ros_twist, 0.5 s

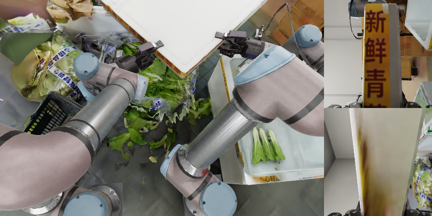R 569 -277 534, 34 94 2, 0 2 -100, 50. L 543 -60 536, 50 -86 0, 1 0 -100, 50. Camera 72 3 1272, 31 -7 -95, -8 -100 5

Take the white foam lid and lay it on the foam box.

right_twist: {linear: {x: 0.000, y: 0.001, z: 0.000}, angular: {x: -0.01, y: 0.01, z: 0.00}}
right_gripper: {position: 0.010}
left_twist: {linear: {x: 0.001, y: 0.001, z: 0.000}, angular: {x: 0.00, y: 0.00, z: 0.00}}
left_gripper: {position: 0.009}
